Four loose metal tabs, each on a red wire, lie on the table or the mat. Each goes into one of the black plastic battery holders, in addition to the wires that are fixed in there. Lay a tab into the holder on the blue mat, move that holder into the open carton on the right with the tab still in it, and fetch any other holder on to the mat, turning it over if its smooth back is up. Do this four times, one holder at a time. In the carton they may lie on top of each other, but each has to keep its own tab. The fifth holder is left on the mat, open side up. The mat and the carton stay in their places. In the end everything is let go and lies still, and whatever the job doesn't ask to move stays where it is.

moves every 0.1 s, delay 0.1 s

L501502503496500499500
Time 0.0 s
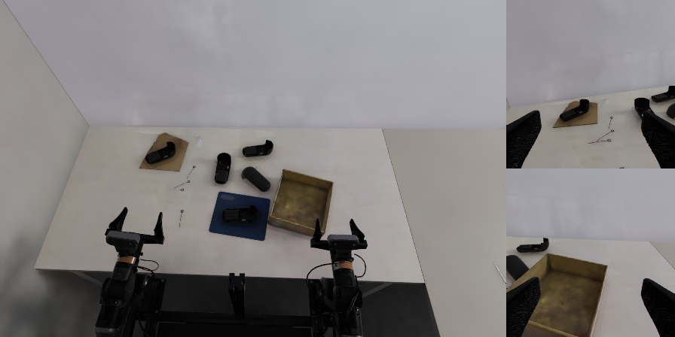C557 R569707336502515599600497498100 L418699339506499600599513494100

L502504505491501499500
L505509511481501498487
L507512516474502496487
L511521522465501495480
L514527526459501494486
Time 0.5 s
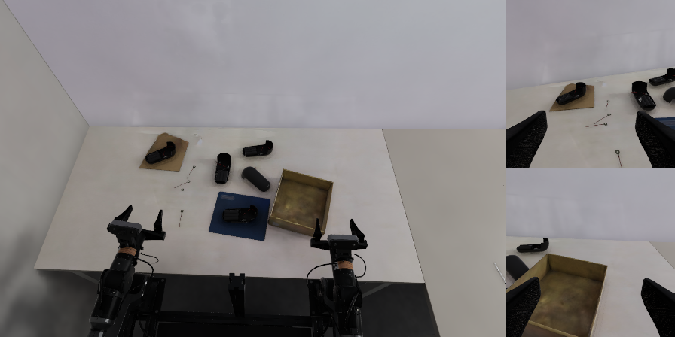C557 R569707336502515599600497498100 L419703345507526596599510490080

L516536529456499495480
L518541529455498496486
L518549526455496498480
L517555524454496501485
L516563519454496503479
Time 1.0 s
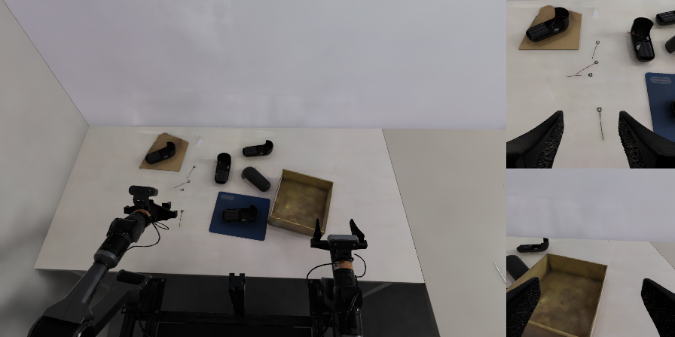C557 R569707336502515599600497498100 L426722359507579561600499491047

L516567515455495504486
L515565507460495504485
L514560501465495505490
L511545497474496504491
L508532495481496503500
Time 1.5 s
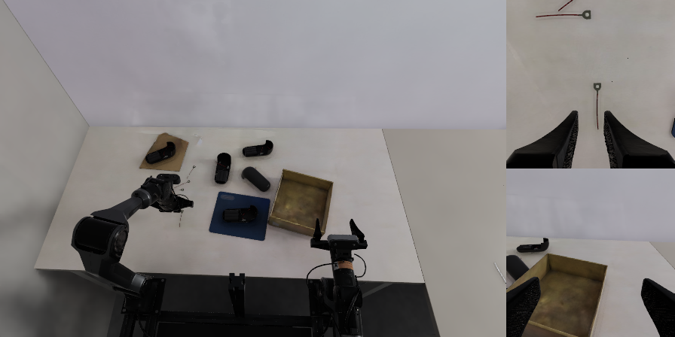C557 R569707336502515599600497498100 L431749363497599511600503495022

L505517496489497502500
L503508497494498500500
L503503497
L502502497
L502502497
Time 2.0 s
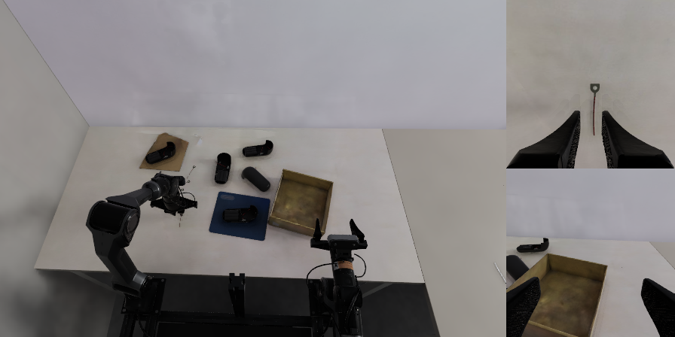C557 R569707336502515599600497498100 L431753363496600504600505497020

L502502498
L501502498
hold
hold
hold
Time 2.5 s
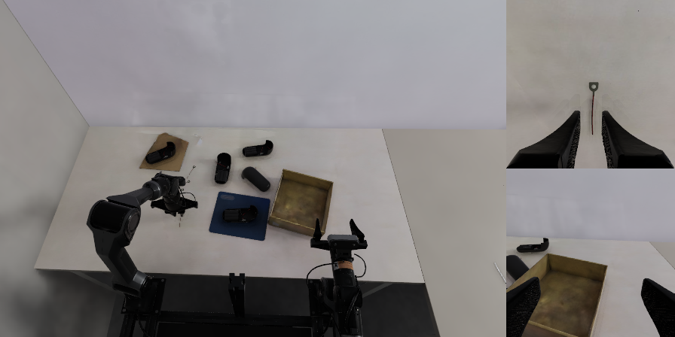C557 R569707336502515599600497498100 L432754363496600503600504498020

hold
L501507498
L502513495
L502518495
L502520496
L501518498
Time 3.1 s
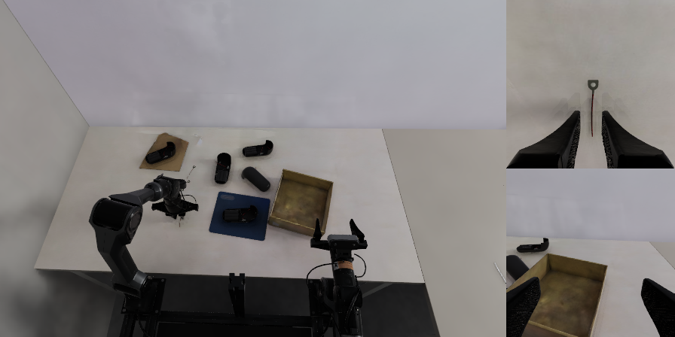C557 R569707336502515599600497498100 L432758361496600501600504497020

L501515499
L501509500
L501505500
L501504500
L501504500
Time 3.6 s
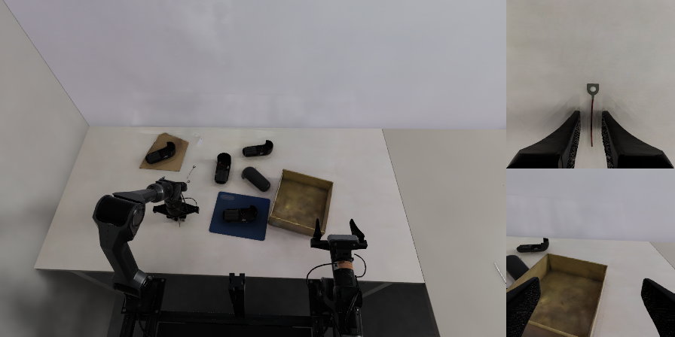C557 R569707336502515599600497498100 L432761361496600501600504497020

L501504500
L501504500
L501504500
L501504500
L501503500501500500489
L501503500501500500489
L500503500501500500486
L499502499501499501491
L498502498
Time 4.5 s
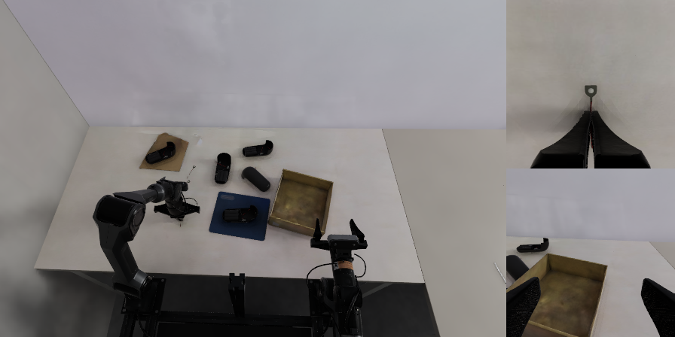C557 R569707336502515599600497498100 L433761361496600502600504497001

L498503498
L501496498
L503490499
L507479499
L511468500
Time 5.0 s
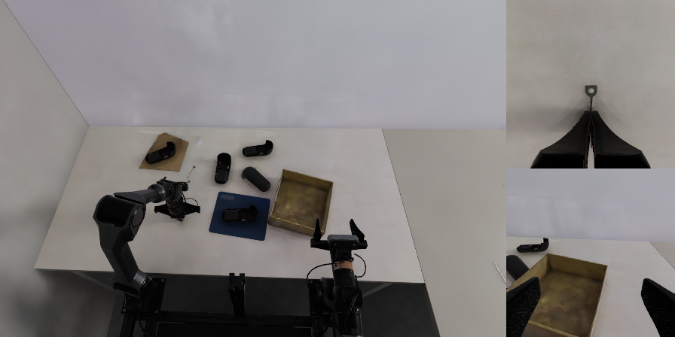C557 R569707336502515599600497498100 L434760361496600502600504499001

L511466502
L508470502
L503480501
L501487501
L500492501
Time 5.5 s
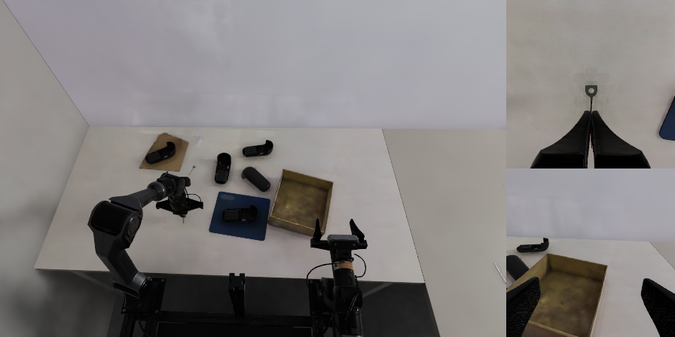C557 R569707336502515599600497498100 L437752361496600501600504499001

L499493502
L499493502
L499493502
L499494502
L500496501
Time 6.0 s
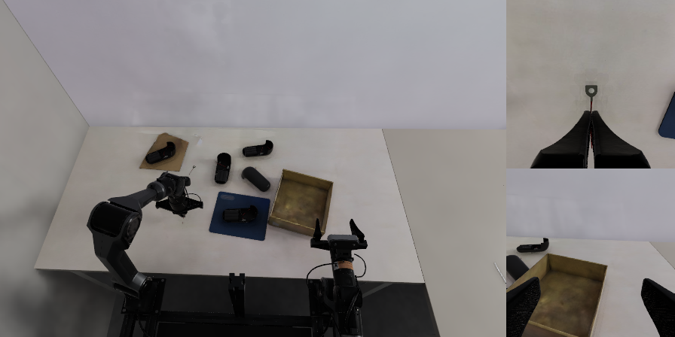C557 R569707336502515599600497498100 L437750361496600502600505499001

L500498500
hold
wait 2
L505500500500505500500
L510499500499509500500
L521498501499519500500
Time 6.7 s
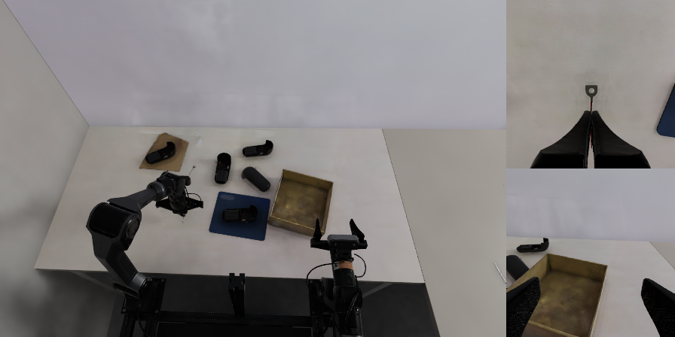C557 R569707336502515599600497498100 L438749361496600503600505495001

L529498501498526500500
L540499500497535501500
L547499500497541501500
L552499499497545501500
L554499500497546501500
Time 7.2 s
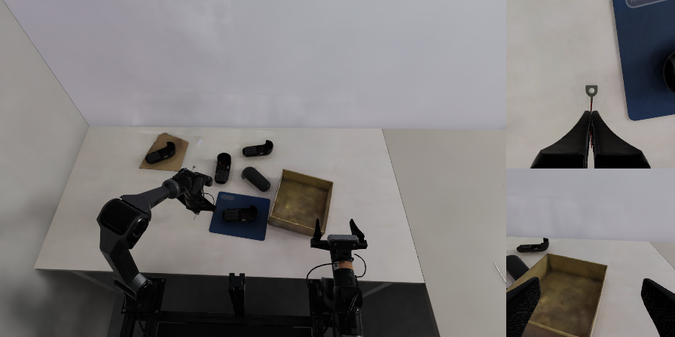C557 R569707336502515599600497498100 L457747363497600503586504450001

L555499500498546501500
L556499500499546500500
L557499499499546500500
L558499500500546500500
L553500500500541500500
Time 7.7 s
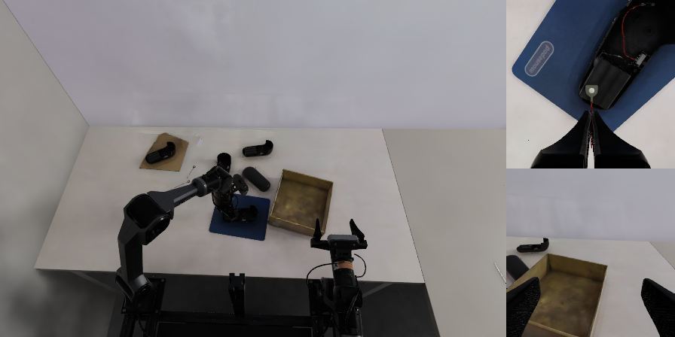C557 R569707336502515599600497498100 L484745363501600504539503408001

L548500500501537500500
L535501500500527500500
L524503499500520500500
L512504499499511501500
L504505499499506501500
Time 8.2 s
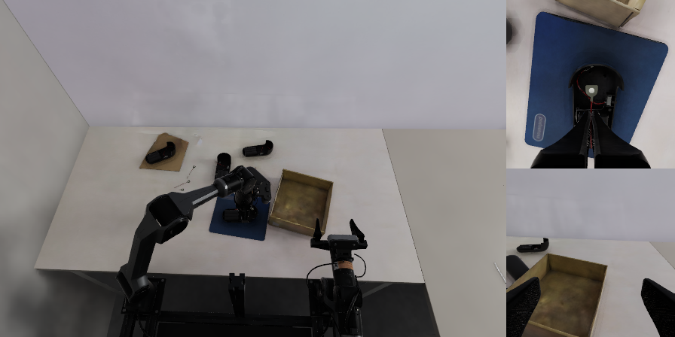C557 R569707336502515599600497498100 L500743362504600505502505400001

L501505499
L500505499
L500505499
L500505499
L500504499
L500502500
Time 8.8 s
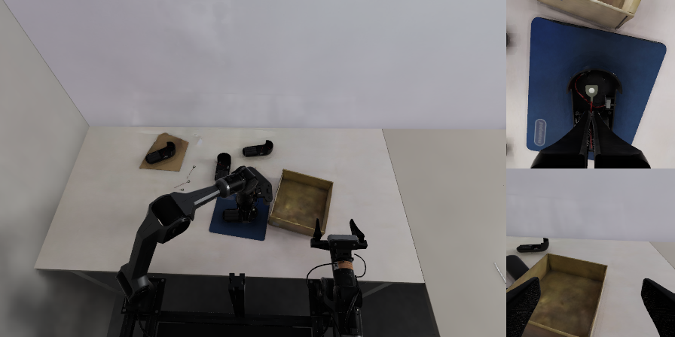C557 R569707336502515599600497498100 L501745362503600504501504400001

hold
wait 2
L500509499
L501519498499500501500
L501524498
L501526498
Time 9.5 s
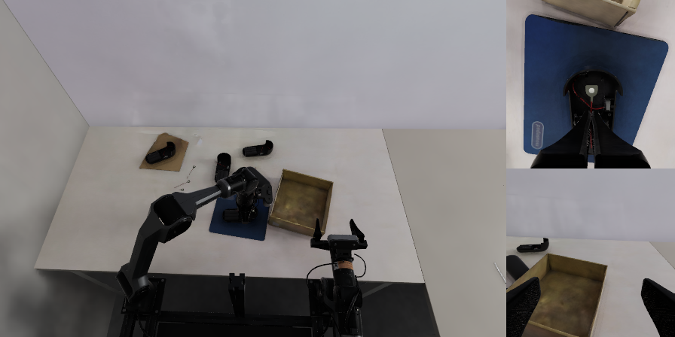C557 R569707336502515599600497498100 L500749361502600502500502400001

L501517499
L501509500
L501504501
L501502501
L500502500
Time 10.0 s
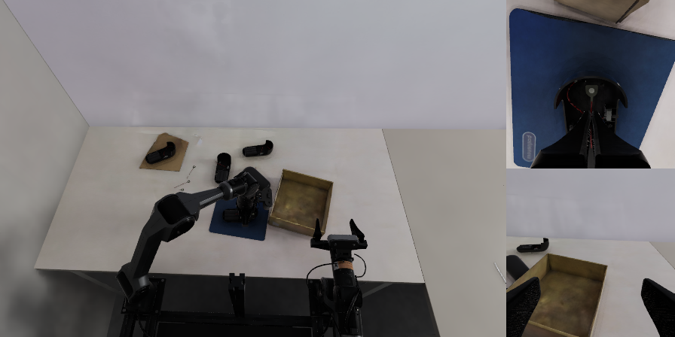C557 R569707336502515599600497498100 L500752361501600502500502400001

L500502500
hold
hold
hold
hold
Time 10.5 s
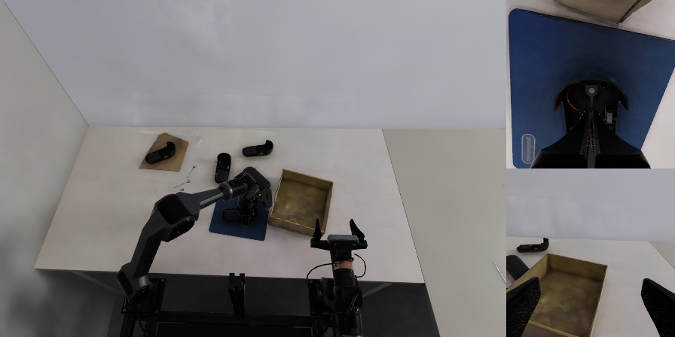C557 R569707336502515599600497498100 L500753361502600503500503400001

L500500500500500500514
L500499500500500500508
R497498502496498502500 L500499500500500500509
R493497503493497504500 L500500500500500500505
R486494509484494507488 L498494503500497500506
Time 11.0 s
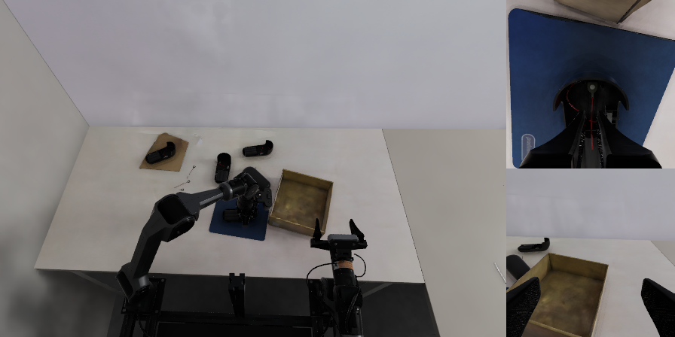C557 R568707336501518598600500499100 L500753361502600503500503400014

R480491513478492508488 L497489507501494500500
R470492522469491510480 L491487517502485499509
R461495529463491512486 L487486528504477499508
R452505535459493510480 L480486538505468498514
R447513538457494507486 L477487544506463497511
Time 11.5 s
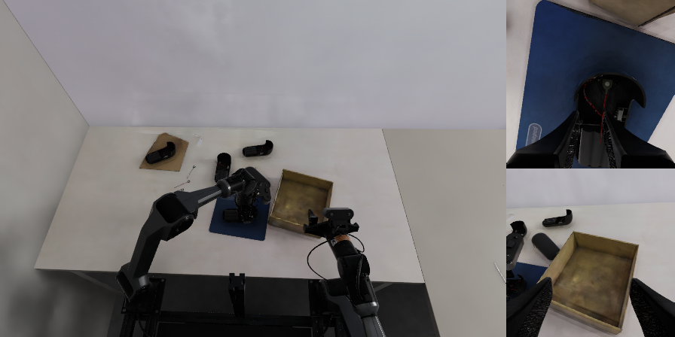C557 R555705346483557581598517509069 L497751368502600506520506402029

R445525536458496501481 L474488549507458496517
R443533533460496497487 L474488553508456495512
R441542524464498495483 L474489556509454493517
R442548519466499493489 L474491557509454493512
R445552511469500491486 L473492556509455492518
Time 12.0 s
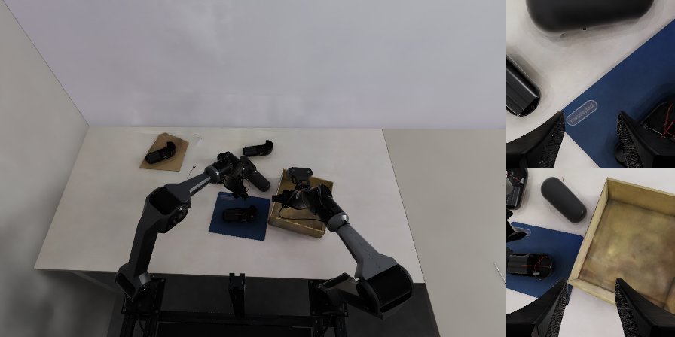C557 R531720361483592537599516505041 L484746389501598517573511432056

R448554505472500490490 L473492556509455491513
R456552498476501489489 L476493551509460491514
R464547495480501489493 L478493546509465491509
R475535494486501491494 L484495535507474493508
R483525494490500494500 L489495526506481495500
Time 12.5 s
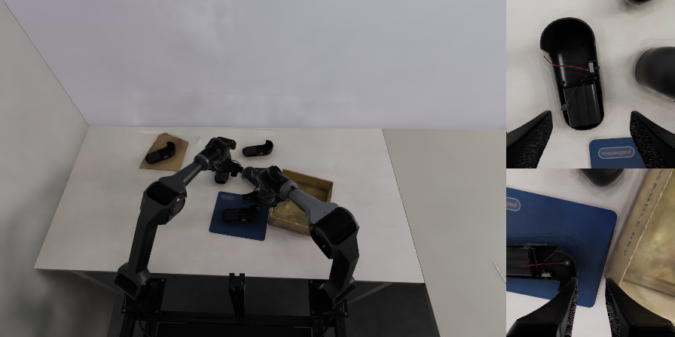C557 R513741363497600506600503502025 L472744408499596528598507480079

R492513495494500496500 L494497516504489497500
R497506497497500498500 L497498510502495498500
R499502497 L499498507
R500501498 L499498505
R500501498 L499498504
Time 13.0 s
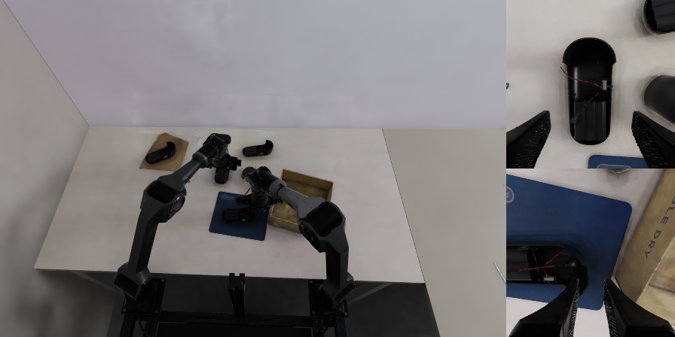C557 R511744362499600503600500501024 L471744411498595530599506488080

R500501498 L499498504
L500498503
L500499502
hold
hold
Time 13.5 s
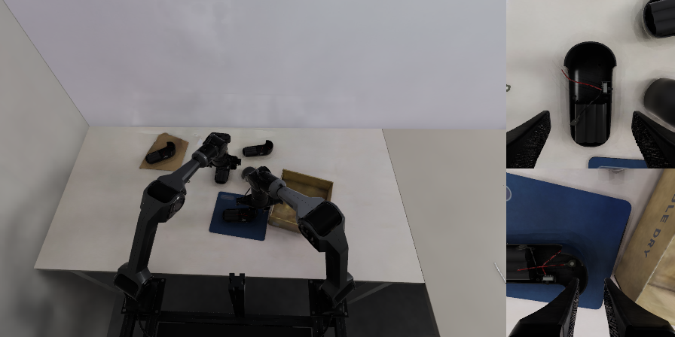C557 R511744362500600502600500501024 L471743412498595531599505489080

hold
R496508501
R493516502
R494522502
R496523503
R498516503501500501488
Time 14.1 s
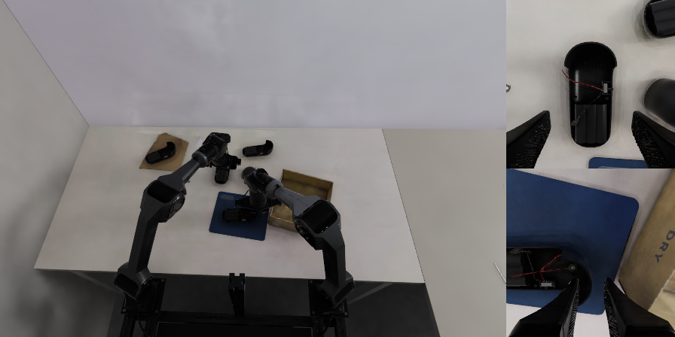C557 R509749362501600500600499502024 L471743412498595531599505489080

R500510501500500501488
R501505500500500501494
R501503500
R502503500
R502503500
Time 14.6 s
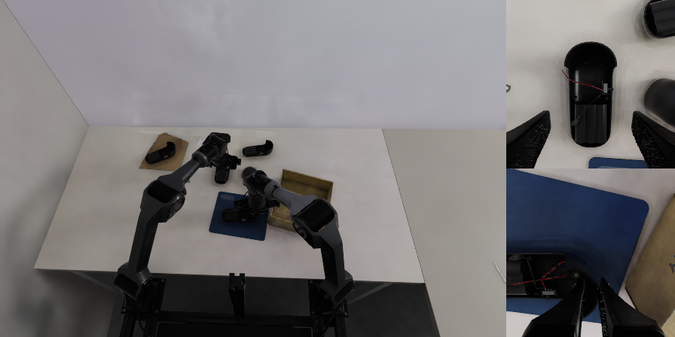C557 R509751362500600500600500501012 L471743412498595531599505489080

R502502500
hold
R501500501500500500494
R501499501500500500494
R501499501500500500492
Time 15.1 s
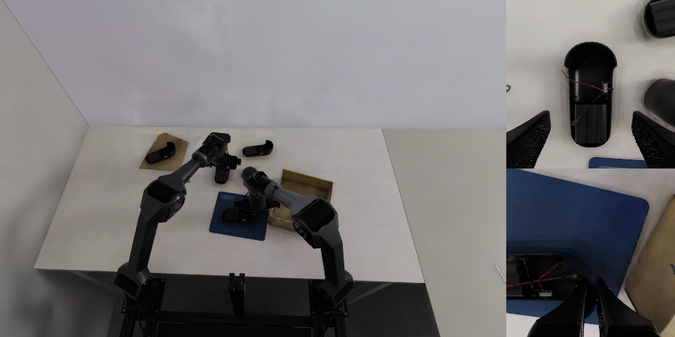C557 R509752362500600500600500501006 L471743412498595531599505489080

R500499500500500500494
R500499500500500500495
R500499500500500500495
R502494500
R505488500
R508477501
R511468500
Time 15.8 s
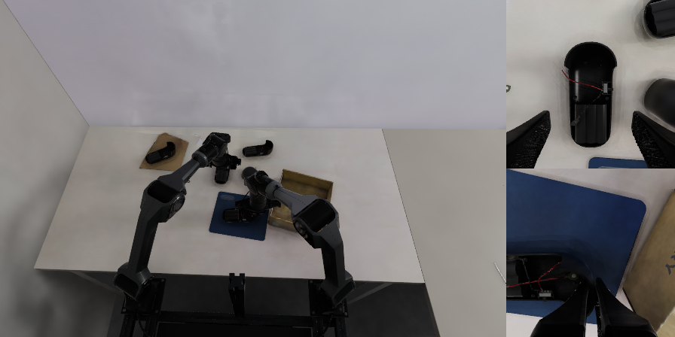C557 R511750362500600500600500501005 L471743412498595531599505489080

R510469500
R508473501
R504482501
R501489501
R499493501
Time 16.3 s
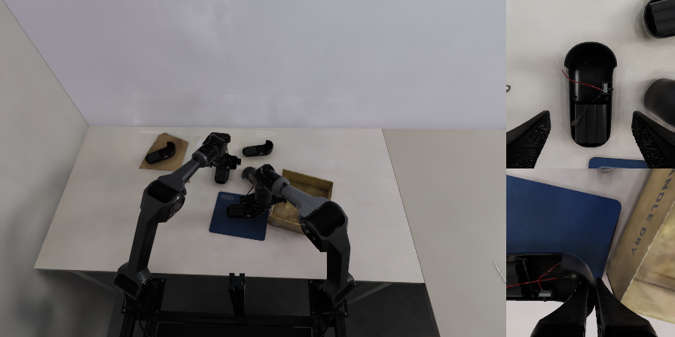C557 R514742362500600500600500501005 L471743412498595531599505489080

R499494501
R499494501
R498494501
R499495501
R499497501
hold
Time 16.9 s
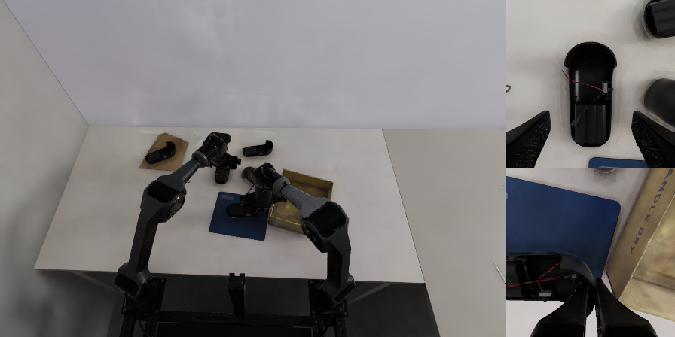C557 R514741362500600500600500501005 L471743412498595531599505489080

hold
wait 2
R500493500501500501495
R500485500503500501495
R505474500504506503495
R511466500505511504495
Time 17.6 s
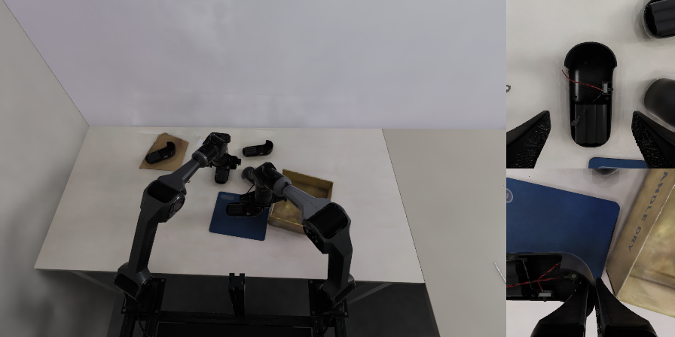C557 R514737362498600503600502501005 L471743412498595531599505489080

R524474500502524504495
R535486499499534502495
R544498497496542501495
R547504495495545501495
R546505496495546501495
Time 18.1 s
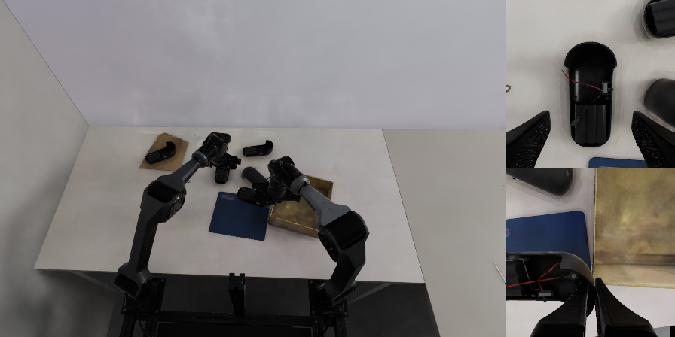C557 R528728362497600506591506458005 L471743412498595531599505489080

R545505496495546502495
R544505496496546502495
R544505496496547502495
R543505496496547501495
R542505497496547501495
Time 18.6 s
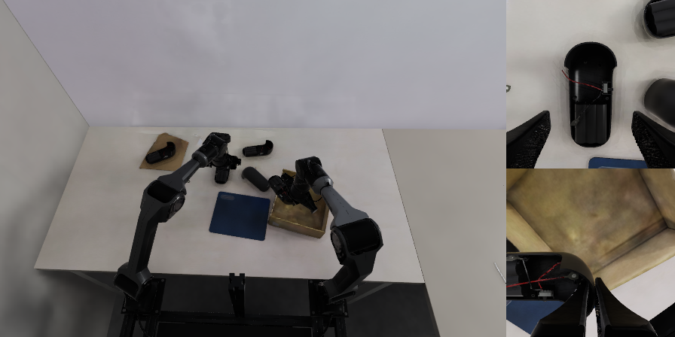C557 R547729360497600504546505411005 L471743412498595531599505489080

R542505496496546502495
R541505495496546502495
R537505495497541502495
R532505495497537501495
R523505495497527501495
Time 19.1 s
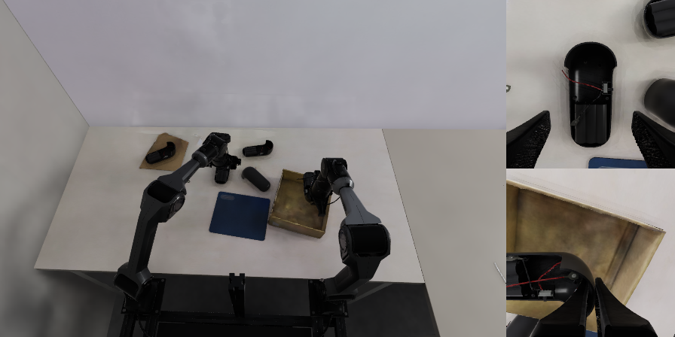C557 R563729359498600503488503401005 L471743412498595531599505489080

R516505496498520501495
R508505496498511501495
R503505496498506501495
R501505497498503500495
R501505497
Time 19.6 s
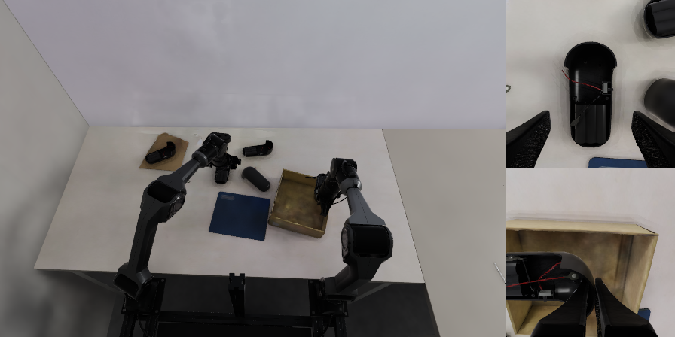C557 R566729358497600503472502404005 L471743412498595531599505489080

R501505496
R500505496
R500504497
R501503498
R500502499
